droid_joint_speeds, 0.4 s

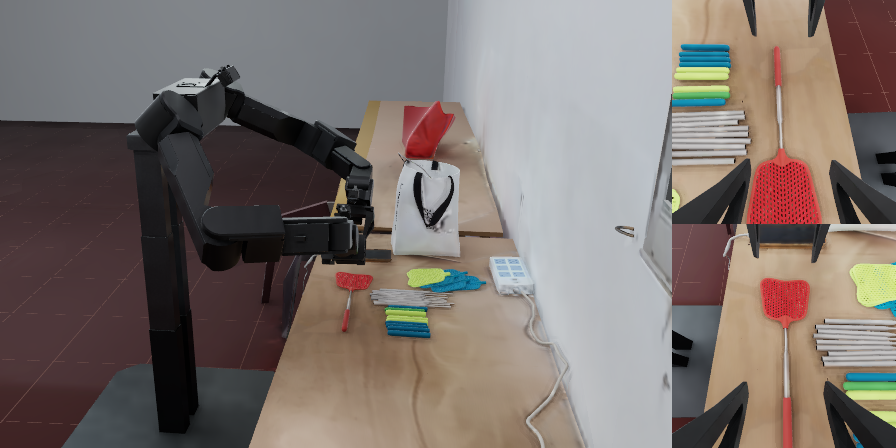R joints -44 45 51 -77 -47 67 31, 423 -179 144, 1 71 -71, 100 0 2, 58. L joints 60 -24 -81 77 58 -40 -33, 424 -30 142, -7 -71 -70, -100 6 3, 60. Camera 573 -1763 821, -10 93 -34, 99 11 0

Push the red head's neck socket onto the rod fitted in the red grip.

[0.00, 0.00, 0.00, 0.00, 0.00, 0.00, 0.00, 0.40, 0.00, -0.01, 0.00, 0.01, 0.00, 0.02, 0.00, 0.40]
